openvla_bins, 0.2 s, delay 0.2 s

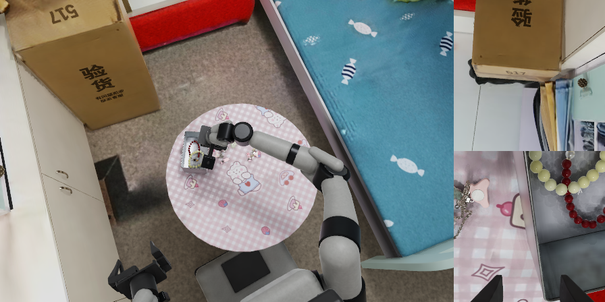R -58 -31 1258, -16 17 97, -96 -24 -12, 30. L -230 263 874, -37 -47 80, -87 49 -11, 89. Camera 1291, 0 -30 -95

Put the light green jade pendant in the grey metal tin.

145 126 136 131 134 116 127 128 128 128 128 128 128 252
